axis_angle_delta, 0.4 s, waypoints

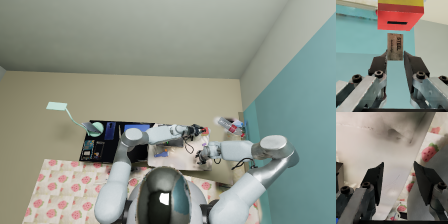R 295 -201 105, -5 20 -98, -98 -22 0, 37. L 534 -268 108, 29 -80 -53, 95 32 3, 19. Camera 73 -12 1376, 43 3 -90, 5 -100 -1

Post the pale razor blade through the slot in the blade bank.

right position: 0.0 0.0 0.0; rotation: 0.29 -0.54 -0.79 0.1; gripper: 3.8
left position: 0.1 0.1 0.0; rotation: -0.09 -0.92 -0.38 0.1; gripper: 0.7
